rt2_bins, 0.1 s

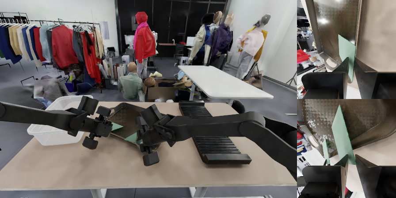R 387 33 57, 46 50 -74, -75 -24 -62, 12. L 480 202 53, 65 -26 -71, -64 31 -70, 7. Camera -17 9 495, 88 -3 -48, -2 -100 3

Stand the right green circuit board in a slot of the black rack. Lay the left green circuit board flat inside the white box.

0 135 129 139 129 127 128 255 132 126 135 128 127 129 255
